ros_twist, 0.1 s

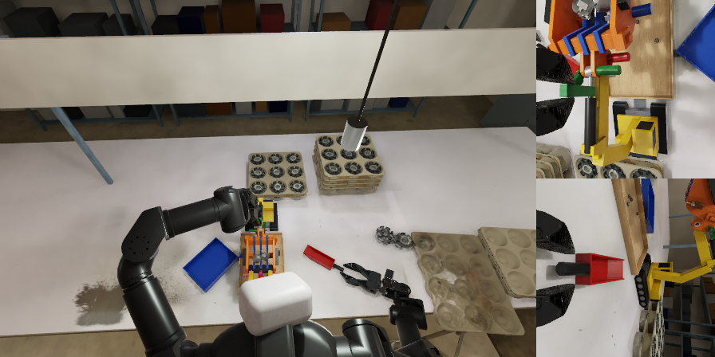R 387 -364 30, 55 79 -25, 82 -57 0, 38. L 510 24 313, 21 -27 -94, 97 -4 23, 16. Camera -57 16 1258, 64 -3 -77, -5 -100 0

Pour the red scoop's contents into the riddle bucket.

right_twist: {linear: {x: 0.000, y: 0.000, z: 0.000}, angular: {x: 0.00, y: 0.00, z: 0.00}}
right_gripper: {position: 0.038}
left_twist: {linear: {x: -0.004, y: 0.000, z: -0.002}, angular: {x: 0.00, y: 0.00, z: 0.00}}
left_gripper: {position: 0.000}
